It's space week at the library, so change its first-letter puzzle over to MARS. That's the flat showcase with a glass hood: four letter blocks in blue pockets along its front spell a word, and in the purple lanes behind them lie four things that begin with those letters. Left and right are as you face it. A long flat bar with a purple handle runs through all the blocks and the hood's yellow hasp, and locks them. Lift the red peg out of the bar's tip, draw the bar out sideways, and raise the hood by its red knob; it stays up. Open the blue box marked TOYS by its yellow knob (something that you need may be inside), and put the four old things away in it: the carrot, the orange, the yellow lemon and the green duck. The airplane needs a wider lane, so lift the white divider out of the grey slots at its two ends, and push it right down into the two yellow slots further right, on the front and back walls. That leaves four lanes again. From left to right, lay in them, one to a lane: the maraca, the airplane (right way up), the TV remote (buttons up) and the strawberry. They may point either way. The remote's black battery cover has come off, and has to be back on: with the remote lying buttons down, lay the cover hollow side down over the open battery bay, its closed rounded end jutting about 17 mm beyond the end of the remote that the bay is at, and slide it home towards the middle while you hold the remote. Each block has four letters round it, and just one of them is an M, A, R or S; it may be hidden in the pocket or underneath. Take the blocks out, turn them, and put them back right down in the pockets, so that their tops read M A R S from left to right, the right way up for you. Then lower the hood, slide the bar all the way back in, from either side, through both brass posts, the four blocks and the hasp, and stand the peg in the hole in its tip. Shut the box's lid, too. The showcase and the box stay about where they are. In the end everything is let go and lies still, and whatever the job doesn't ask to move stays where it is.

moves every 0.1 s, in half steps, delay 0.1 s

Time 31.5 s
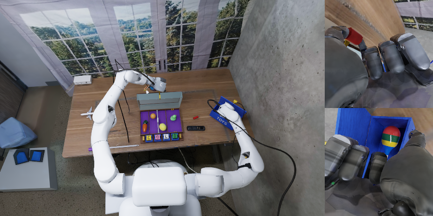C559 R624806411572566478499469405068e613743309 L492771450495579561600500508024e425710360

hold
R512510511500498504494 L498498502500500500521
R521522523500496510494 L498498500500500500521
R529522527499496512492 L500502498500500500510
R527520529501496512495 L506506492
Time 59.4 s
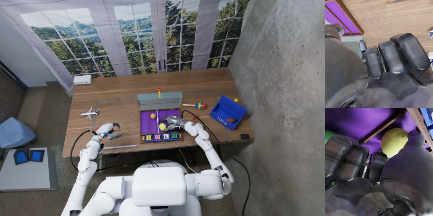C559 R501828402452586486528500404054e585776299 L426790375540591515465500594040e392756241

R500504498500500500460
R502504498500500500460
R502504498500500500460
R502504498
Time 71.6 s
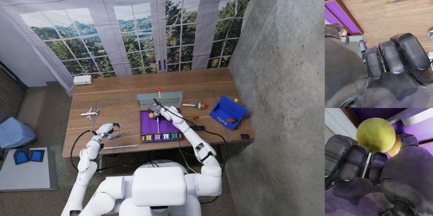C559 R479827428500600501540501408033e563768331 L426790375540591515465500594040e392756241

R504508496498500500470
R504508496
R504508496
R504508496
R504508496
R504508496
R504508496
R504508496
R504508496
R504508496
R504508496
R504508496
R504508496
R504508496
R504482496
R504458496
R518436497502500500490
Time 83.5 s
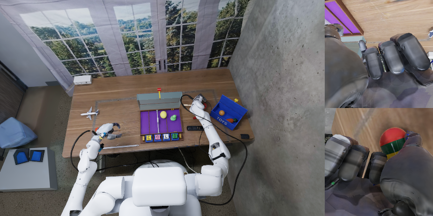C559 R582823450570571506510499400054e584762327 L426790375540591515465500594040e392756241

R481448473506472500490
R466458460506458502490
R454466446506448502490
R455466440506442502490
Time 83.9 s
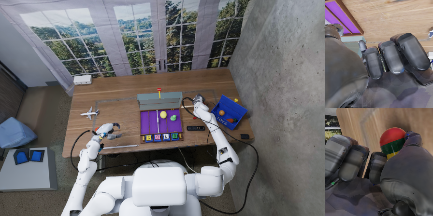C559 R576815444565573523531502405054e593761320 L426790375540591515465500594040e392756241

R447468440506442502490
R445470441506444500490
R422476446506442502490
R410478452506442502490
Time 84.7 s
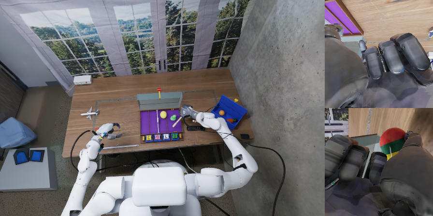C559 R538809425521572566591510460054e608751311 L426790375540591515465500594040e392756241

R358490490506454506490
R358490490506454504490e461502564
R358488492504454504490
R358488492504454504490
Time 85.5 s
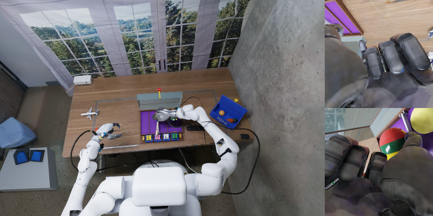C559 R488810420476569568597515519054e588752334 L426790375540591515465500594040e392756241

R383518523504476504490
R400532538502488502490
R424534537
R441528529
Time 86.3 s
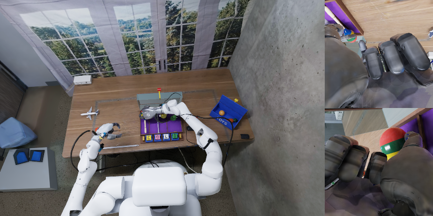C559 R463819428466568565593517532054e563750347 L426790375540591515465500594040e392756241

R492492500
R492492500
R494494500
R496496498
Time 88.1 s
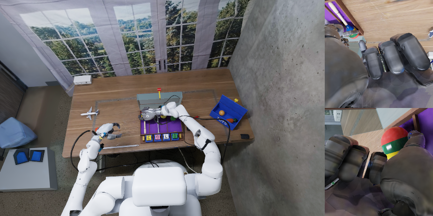C559 R462825429466567566594517531065e559752346 L426790375540591515465500594040e392756241

hold
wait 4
R500484496500500500506
R500470490500500500506
R503446482500504500500
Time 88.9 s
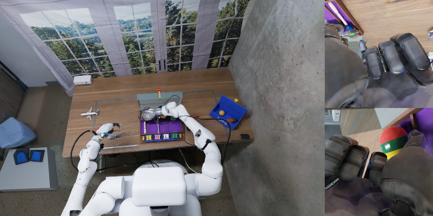C559 R463824428467568566594516530068e561752346 L426790375540591515465500594040e392756241

R509436472498508500500
R524438453494520500500
R541450442492534500500
R552468446486546497500
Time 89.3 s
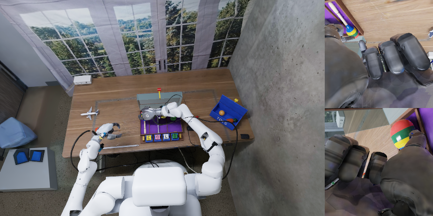C559 R466813422476570567597516518069e570755341 L426790375540591515465500594040e392756241

R558480461482554497500
R555488482482558497500
R550494494482560499500e486544453
R544500506480560499500e473534469
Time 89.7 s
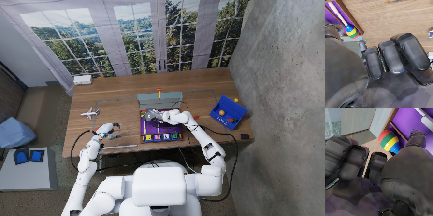C559 R478810417506578562597512477069e574765330 L426790375540591515465500594040e392756241

R545504518480558497500
R534512538482554499500
R528524555484550499500
R518526555488536499500
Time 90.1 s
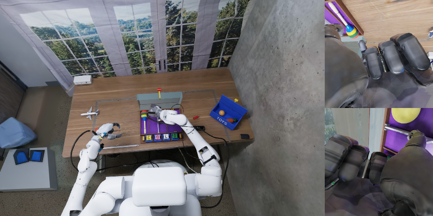C559 R488812422530585544579503439070e567770327 L426790375540591515465500594040e392756241

R508518550492526500500
R505506530496514500500
R498498510
R496496502
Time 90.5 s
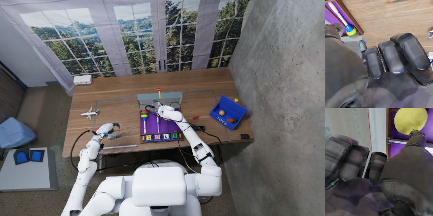C559 R490816430537586534569499427070e560769330 L426790375540591515465500594040e392756241

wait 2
R516506499500494502500
R534516500500488502500
R562526501500484498500
R570530499500480498500
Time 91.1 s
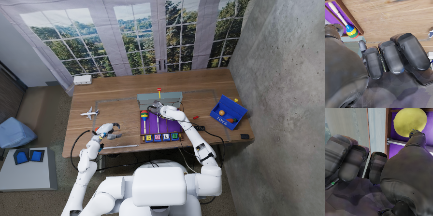C559 R493817430533587537573501432070e564768330 L426790375540591515465500594040e392756241

R556534501500488498500
R540536502500496498500
R516536499
R508536496
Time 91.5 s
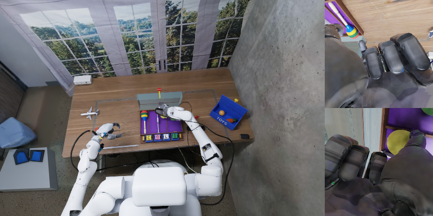C559 R501823430530587540579501438070e571767329 L426790375540591515465500594040e392756241

R504524496498500498460
R504512496498500498460
R502504498500500498460
R502502498500500500460
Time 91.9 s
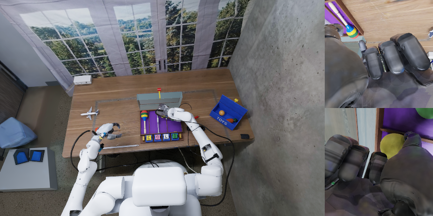C559 R502826430531587539579500438051e571768328 L426790375540591515465500594040e392756241

R502502498500500500460
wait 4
R502476500
R502452500
R514432499
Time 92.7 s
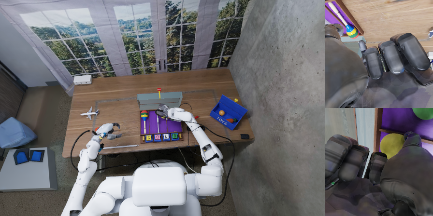C559 R502825429531587538579499438051e572768328 L426790375540591515465500594040e392756241

R528424493506502500490
R565428477508504500490
R590434460508504502490
R618440457508506500490
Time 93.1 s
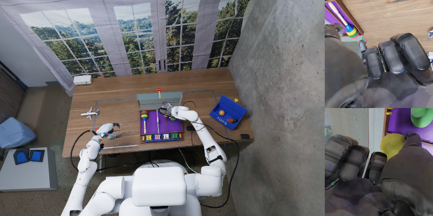C559 R510811425531586540578502437051e579767324 L426790375540591515465500594040e392756241

R626444458508508498490
R638458466510510498490
R643470472510508498490e596464416
R649486481510508498490e588456416
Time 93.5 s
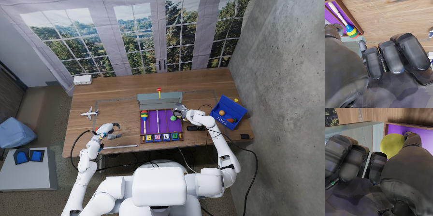C559 R534801417532584544575506434051e595765311 L426790375540591515465500594040e392756241

R653496489510510498490
R653504489508512498490
R653506489508512498490
R653506489508510498490
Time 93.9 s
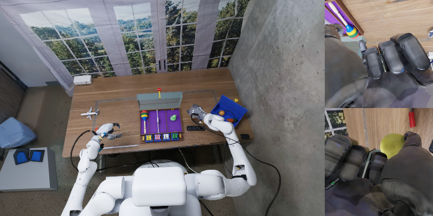C559 R562799416534580549571512431051e609757295 L426790375540591515465500594040e392756241

R653506489508510500490
R652506493508512500490
R652508495508512500490e522468459
R648512505508510500490e519468479
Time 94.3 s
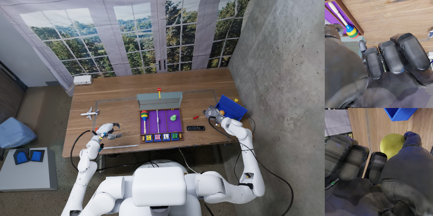C559 R595800415537577553567518428051e614752284 L426790375540591515465500594040e392756241

R649516515508512500490
R637522532508512502490
R628524548508510500490
R596518544506506500490
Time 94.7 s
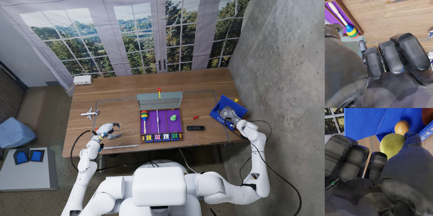C559 R622805420540574555562522425051e616748285 L426790375540591515465500594040e392756241

R570510537506506500490
R535500524
R511498513
R500494506
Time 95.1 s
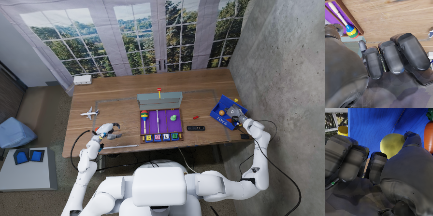C559 R631807424542572555560523424051e616747291 L426790375540591515465500594040e392756241

R500496504
R500496504
R500496504
R500496502
hold
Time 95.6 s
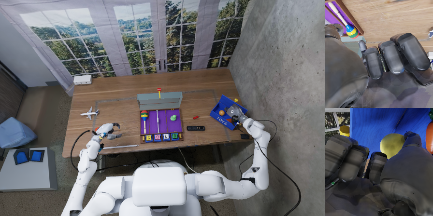C559 R631806425542572555560524424051e616747291 L426790375540591515465500594040e392756241

hold
R496498502496510492490
R494498504493520482490
R476496507491528472490
R472498507490534463490
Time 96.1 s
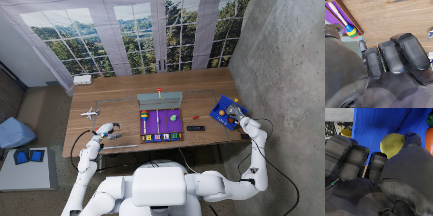C559 R633806425555569546553514416051e615749291 L426790375540591515465500594040e392756241

R463500510493528472490
R465502514495520478490
R479526513497510488490
R485546515
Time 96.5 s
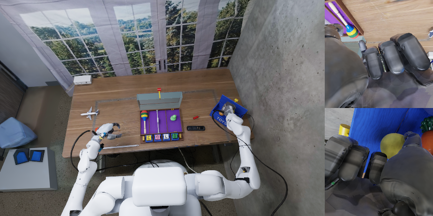C559 R630807426576558530536500407051e610756293 L426790375540591515465500594040e392756241

R500564508
R502570506
R500560504
R498546502
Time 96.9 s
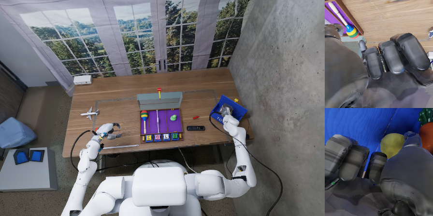C559 R630818428577557530536500407051e608759295 L426790375540591515465500594040e392756241

R498524502500500502516
R498510500500500502516
R498502500500500500513e506494500
hold
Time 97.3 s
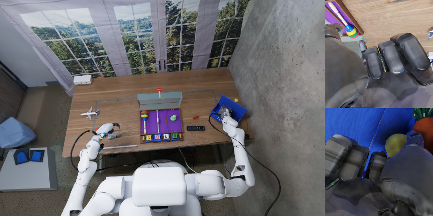C559 R630822428576558530536500407059e607760296 L426790375540591515465500594040e392756241

hold
hold
hold
hold
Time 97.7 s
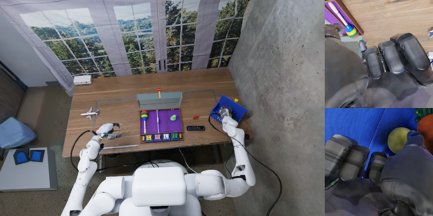C559 R630822428576558530536500407061e607759296 L426790375540591515465500594040e392756241

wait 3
R498476498
R496452494
R496426496
R494418496
R478436497502502506500
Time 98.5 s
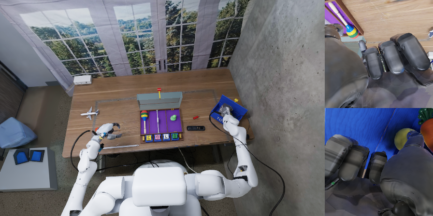C559 R628814427576558529536499407061e609757295 L426790375540591515465500594040e392756241

R464456496501506514500
R432482499501512528500
R408496504502514540500
R380504505504518550495e461542510
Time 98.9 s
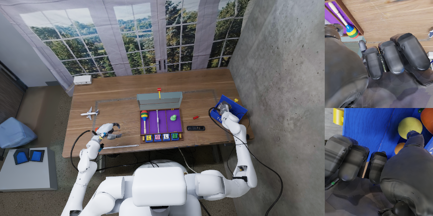C559 R618808425568569524530503405061e607759295 L426790375540591515465500594040e392756241

R372504504501522556495e456546510
R362508502501520556495
R362508502501520558500
R358510502501520560500
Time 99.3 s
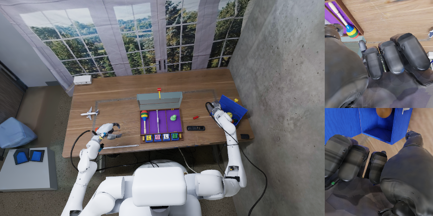C559 R593810425540590516512512401056e597768297 L426790375540591515465500594040e392756241

R362508502501522558500
R360510500499522558495
R354514497499522560495
R356516495499522560495e417538476
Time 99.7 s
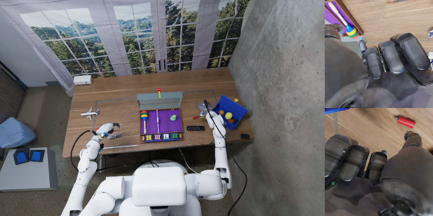C559 R566811426503599512491513401051e582778296 L426790375540591515465500594040e392756241

R354516493499520560500e417532472
R370516492498518552500
R380514493498518548500
R410508494500514538500
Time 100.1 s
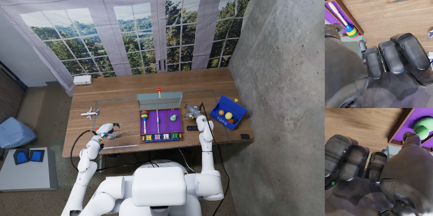C559 R540814425466593514473505404046e566784291 L426790375540591515465500594040e392756241

R432508493499508528500
R470506497499504514500
R490504498
R500504500
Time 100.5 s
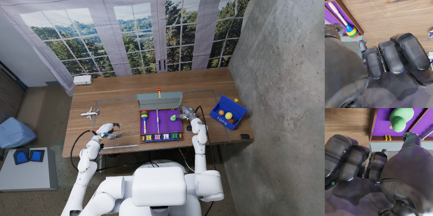C559 R528815424453587516468500405046e557786288 L426790375540591515465500594040e392756241

hold
hold
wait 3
R500502500500492490500
R496502500501482480500
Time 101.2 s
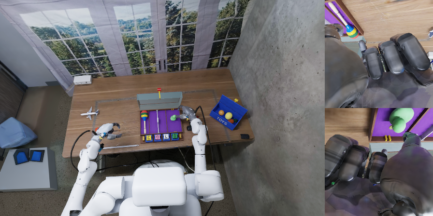C559 R528815424453587516468500405046e558786289 L426790375540591515465500594040e392756241

R494500502502470466500
R492500502502462458500
R490500504504460456500
R492500506504458454500
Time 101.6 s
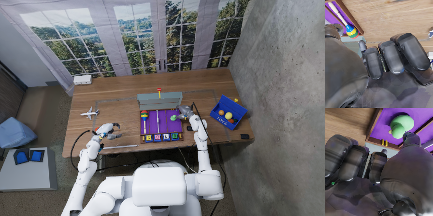C559 R526817423472596508490506401046e565784295 L426790375540591515465500594040e392756241

R492502504504458454500
R494498506504458454500
R492500506504460454500
R492500508504460454500
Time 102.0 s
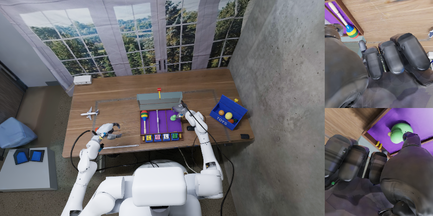C559 R524818423505600506525505403046e574778307 L426790375540591515465500594040e392756241

R492504506504466464500
R496506506503474472500
R502520504503486484500
R500530502500496494500
